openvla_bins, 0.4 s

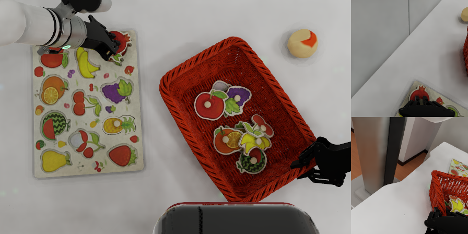R 226 94 763, -71 30 64, -51 -85 -16, 14. L -126 -152 839, 31 -7 95, 54 83 -12, 11. Camera 851, -2 -17 -99

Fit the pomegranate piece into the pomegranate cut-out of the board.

128 128 128 128 128 128 42 126 128 138 126 129 125 0
